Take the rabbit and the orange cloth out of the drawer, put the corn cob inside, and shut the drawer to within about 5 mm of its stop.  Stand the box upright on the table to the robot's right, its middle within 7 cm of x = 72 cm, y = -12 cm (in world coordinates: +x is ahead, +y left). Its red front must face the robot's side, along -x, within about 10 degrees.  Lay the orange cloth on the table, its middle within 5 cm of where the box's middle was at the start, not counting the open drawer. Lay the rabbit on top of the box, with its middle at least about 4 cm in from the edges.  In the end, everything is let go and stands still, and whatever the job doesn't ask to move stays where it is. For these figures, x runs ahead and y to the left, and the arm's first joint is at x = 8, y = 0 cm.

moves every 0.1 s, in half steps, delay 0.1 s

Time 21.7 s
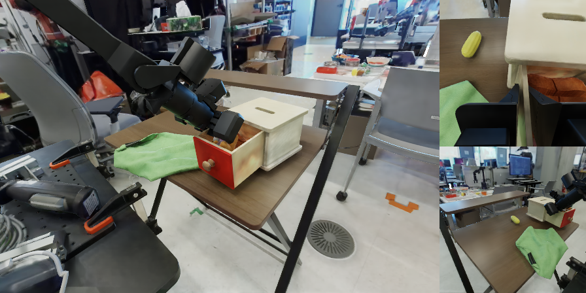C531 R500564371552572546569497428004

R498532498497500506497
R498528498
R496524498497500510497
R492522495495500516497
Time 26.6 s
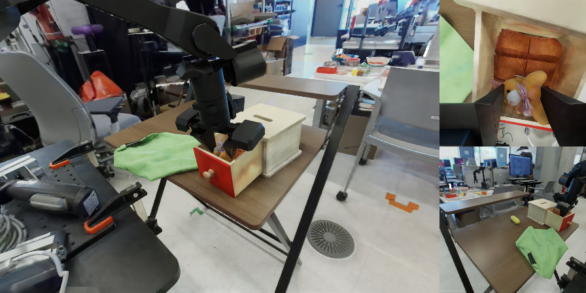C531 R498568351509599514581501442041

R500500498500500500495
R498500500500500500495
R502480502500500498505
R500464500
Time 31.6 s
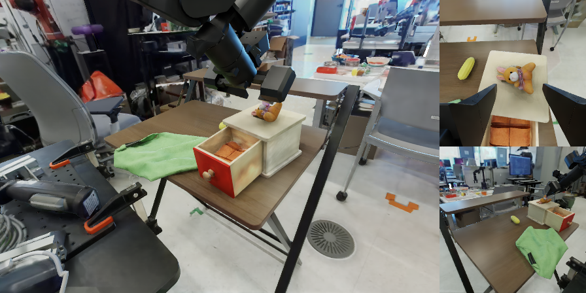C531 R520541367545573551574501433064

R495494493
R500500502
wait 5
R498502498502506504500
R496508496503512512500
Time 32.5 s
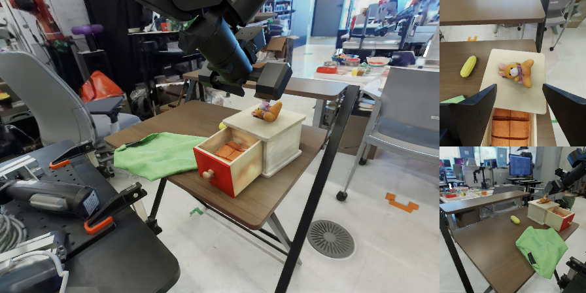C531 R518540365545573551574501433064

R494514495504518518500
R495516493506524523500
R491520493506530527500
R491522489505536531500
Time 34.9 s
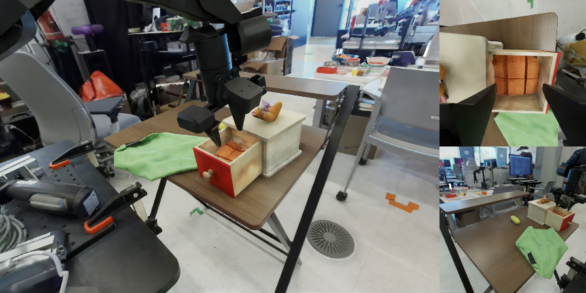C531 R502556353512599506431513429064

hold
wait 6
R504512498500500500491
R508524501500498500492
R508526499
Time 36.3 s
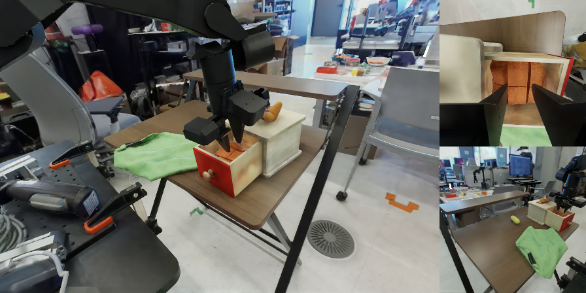C531 R504563352512599506432512428042

R508524499
R508524501
R506526503
R504526502
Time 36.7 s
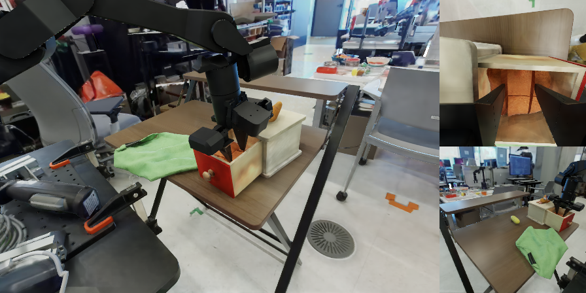C531 R505568352511599505432512428041

R502516504
R502510502
R500506502500500500478
R500502500500500500478
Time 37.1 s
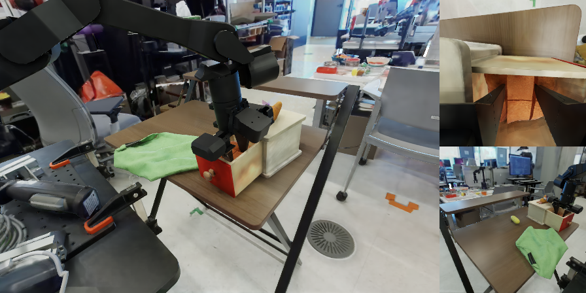C531 R506571353512599505432512428030

R500502500500500500490
R500500500500500500494
hold
hold
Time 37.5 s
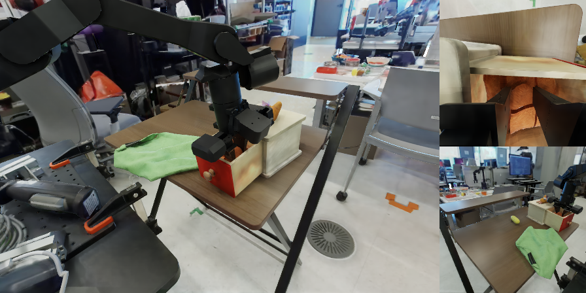C531 R506571353511599505432512428024

hold
R496480498502504500506
R488464497502508500500
R486448495502508498500
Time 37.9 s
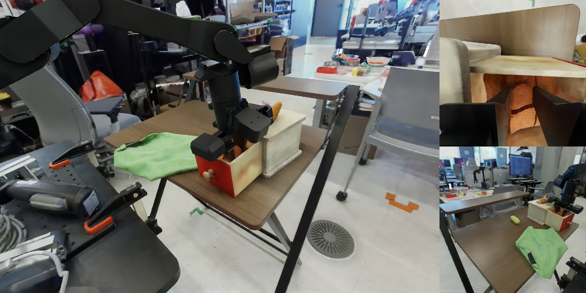C531 R505568352512599505430512429024

R490440497502506496500
R492434499505502494500
R494432497503500494500
R490426501503498492500
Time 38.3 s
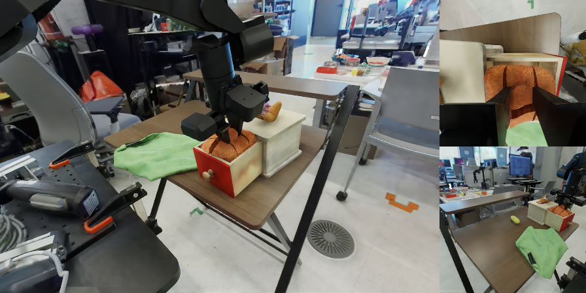C531 R504557352515599507429515431024

R486424505505498490500
R461424515507494489500
R440428523507492487500
R442442523505490488500
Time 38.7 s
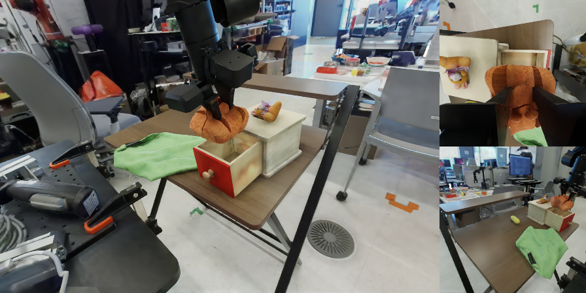C531 R497540354522597511433524429024

R452454520505492490500
R475472508503496494500
R492490503
hold
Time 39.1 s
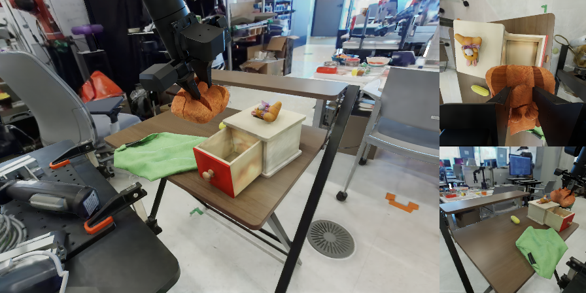C531 R491534357526595515437528428024

hold
hold
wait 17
R501504516502496498500
R507516561505486494500
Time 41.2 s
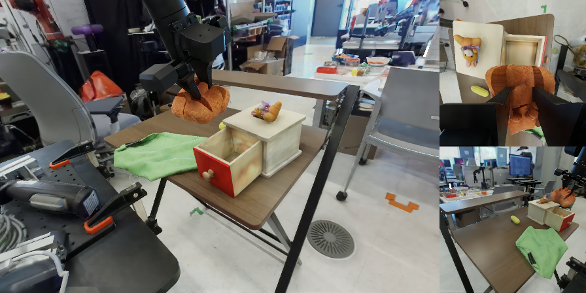C531 R491534357527595515437529428023

R507532621507472487500
R498544677510458479500
R476554717514448473500
R448562742517444471500
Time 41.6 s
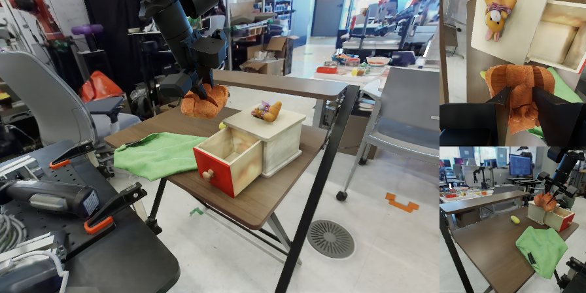C531 R490543389533590529462540417023

R413566751521440472500
R386564739520442474500
R369558711520446476500
R366552671520454480500
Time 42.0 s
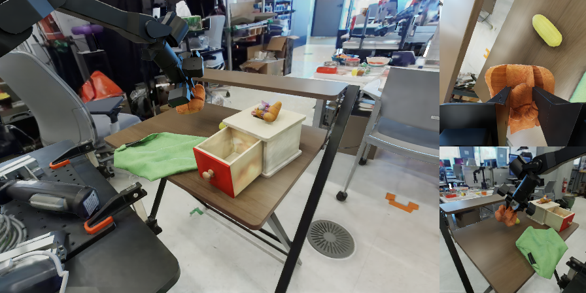C531 R468558436531579554505555417023

R388540624517466486500
R429524572511480491500
R473506528504492496500
R499498506
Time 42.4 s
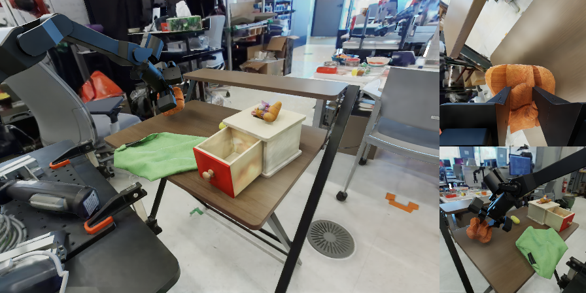C531 R452564453525572565523560424023

R504496500
hold
hold
hold
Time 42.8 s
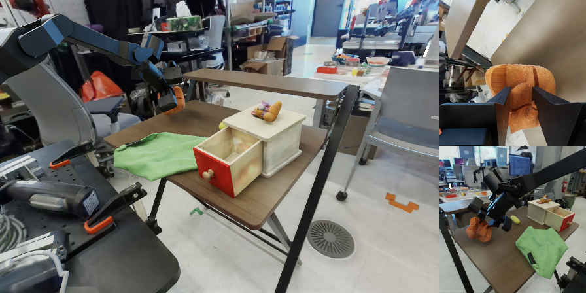C531 R453564452526572565523560424023

hold
R502512504
R503522506
R504520504
R503520506
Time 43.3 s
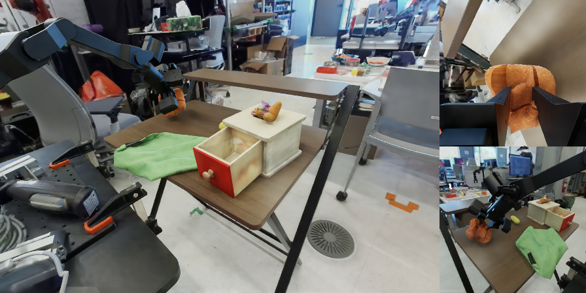C531 R453567453526572564523560423023

R503520510
R501516508
R500512502
R500508500
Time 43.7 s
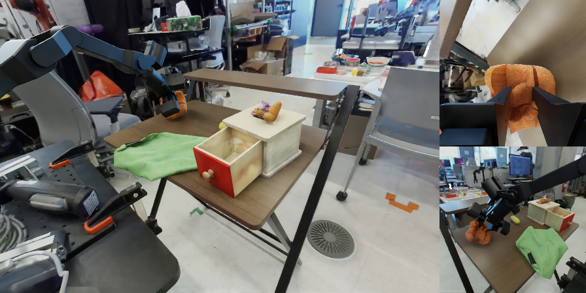C531 R454569454526571565523561424023

R500508500498500500514
R500506500498500500512
R500504500498500500508
R498504500
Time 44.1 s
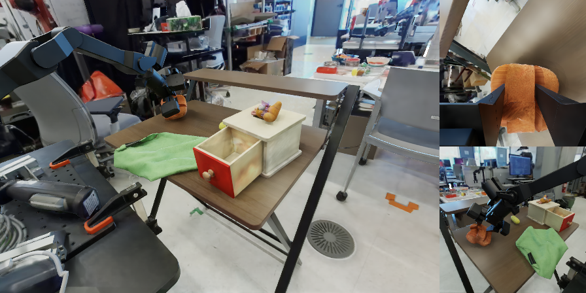C531 R454570454526572564523560424035

hold
hold
hold
R497486486
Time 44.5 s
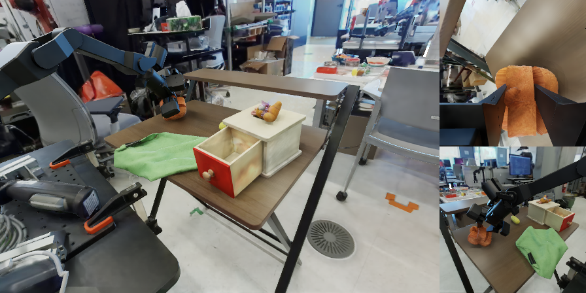C531 R454570454526572564523560423035

R490474475
R493452465500500500515
R497432462502500500515
R501432466502500500520
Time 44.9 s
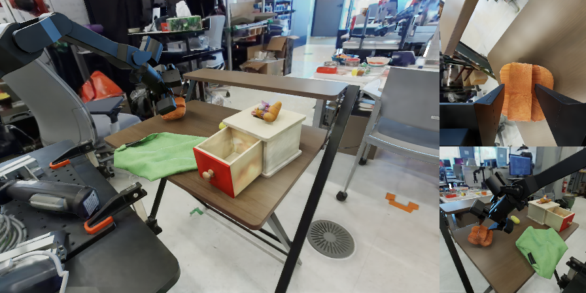C531 R453561448526572564523560423052

R505444472500500500510
R501470486500500500508
R498492496
hold
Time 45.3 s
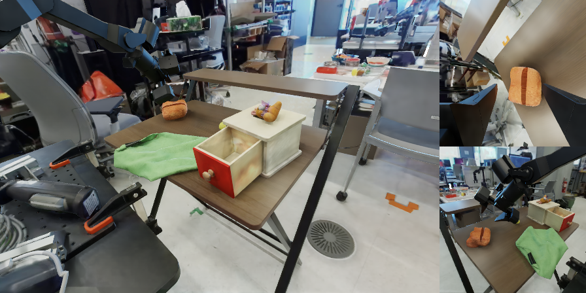C531 R453554445527572565523560424063

hold
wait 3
R508502499498498498500
R525510488495498490500
R550518476492496479500
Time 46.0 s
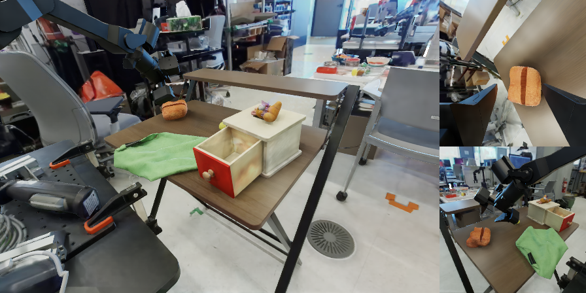C531 R454555445527572564524560423063

R574526462487494471500
R589532452481492462500
R598538441478492460500
R603540431474492457500
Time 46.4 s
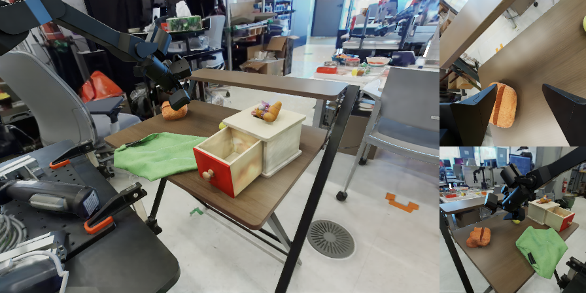C531 R469560437538571559540545420063

R601540427472492459500
R593540426469490461500
R581532429471492467500
R566528436472494473500
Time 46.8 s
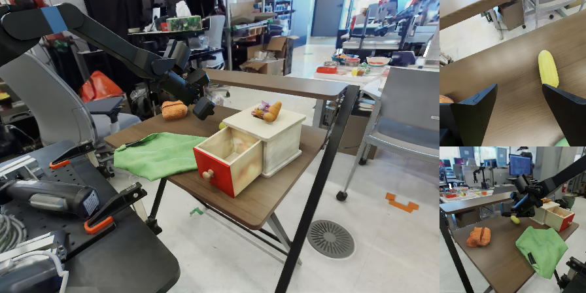C531 R488568422553569549554517418063

R549522450478496480500
R529514468487496487500
R511508487494498495500
hold
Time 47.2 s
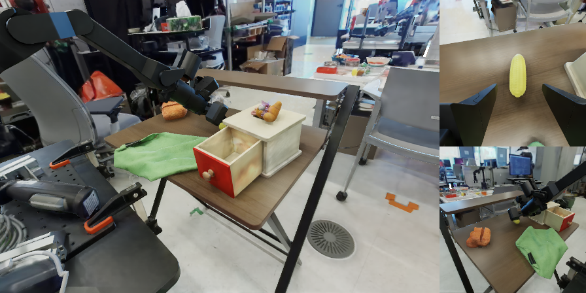C531 R497572413560568543558499419063

R500496502
hold
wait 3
R509506507502504496500
R515512513505506494500
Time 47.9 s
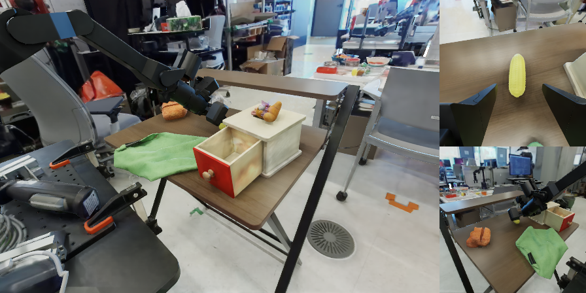C531 R498572414561567543558500418063

R515514511503504494500
R517512512502504496493
R521514514502504496493
R523516516504504496500
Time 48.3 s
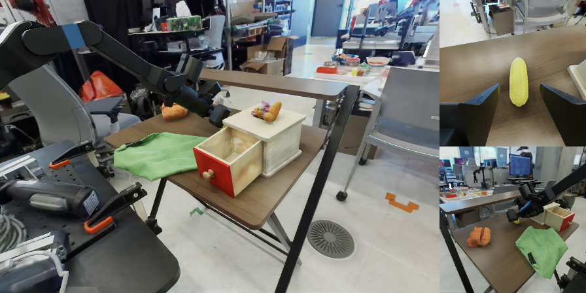C531 R501575416564564542555499417053

R521518514502504496500
R517512512
R517512510500502498495
R519516512500500500495
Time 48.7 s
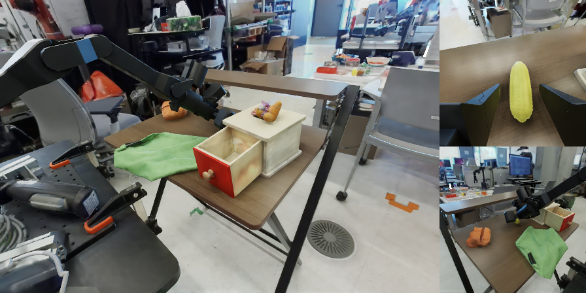C531 R504578419566562542554499416054

R519514510
R512508505
R506504503
R502504502500500500471
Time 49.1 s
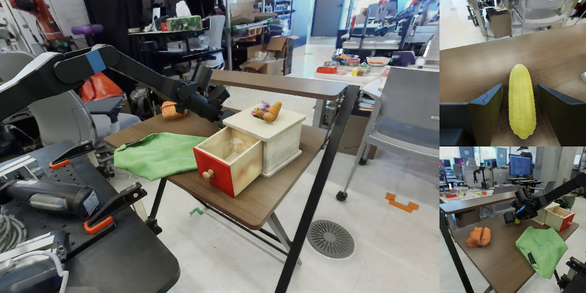C531 R507580420566562542553500415048

R502502500500500500471
R500502500500500500483
R500502500500500500493
R500504498500500500493
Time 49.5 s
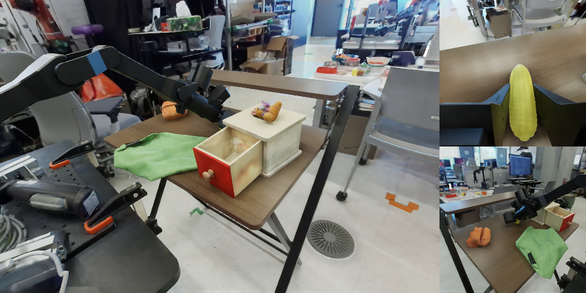C531 R507580421566562542553500415027

R500500500500500500492
R485488489
R472476479
R469446465
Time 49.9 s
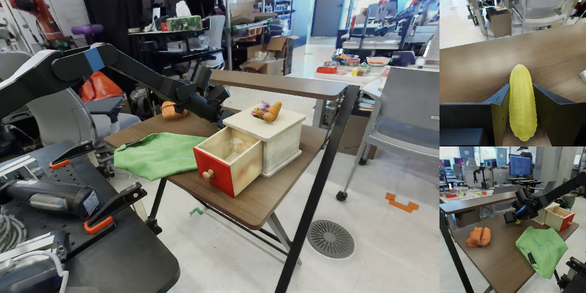C531 R505579419566563542554500416027

R474422453
R479410448
R485406446
R485406448
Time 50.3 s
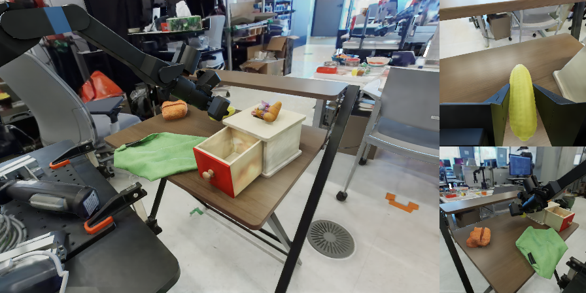C531 R500562409566562542553500415027

R487404449
R488424455
R489438465
R494468479
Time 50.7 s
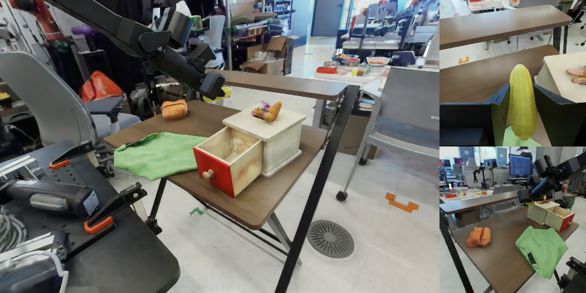C531 R498547401566562542553500415027

R499488494
hold
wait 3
R502502496498500502490
R507506485494500503490
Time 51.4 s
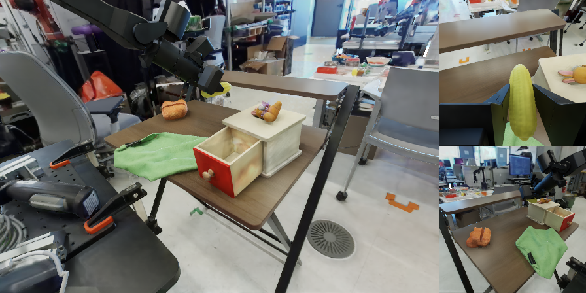C531 R498544400566562542553500415027

R513510471489500509490
R520512454485502513490
R523512440480502518490
R520514430480502522490
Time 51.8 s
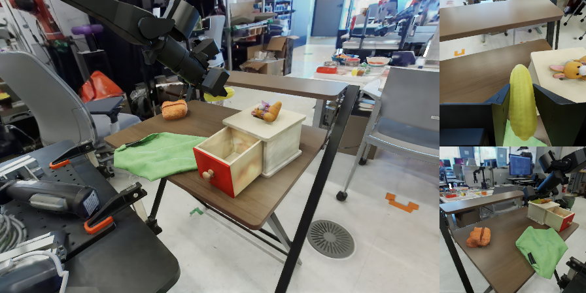C531 R501546391560572534553496415027

R515512421480500524490
R510510413480500526490
R504506408479502530490
R498502407483502531490
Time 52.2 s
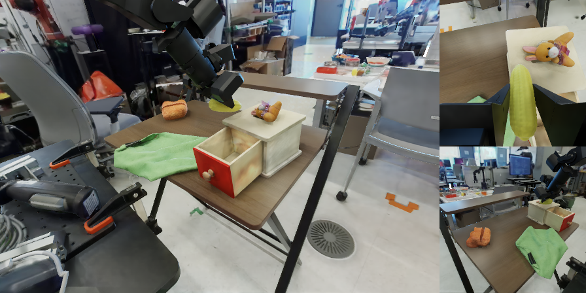C531 R503548376548585524553494416027

R492498413485500529490
R485496420488500527504
R484492430492502525500
R483490442494502522490
